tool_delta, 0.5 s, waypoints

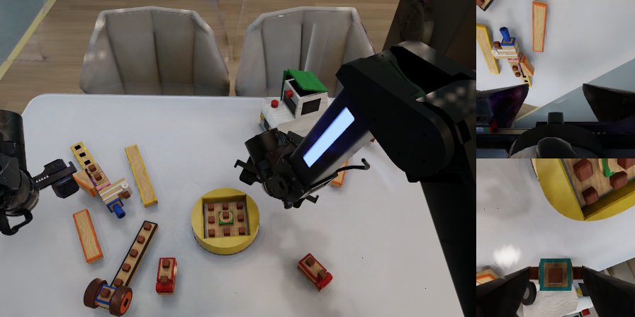R 73 619 454, 1 80 60, -89 -26 36, 57. L -347 504 323, -31 86 39, -78 0 -62, 79. Camera 702, 0 76 64, 100 0 0

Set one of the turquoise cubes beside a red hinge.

R584523435515544555460 L500500500500500500501
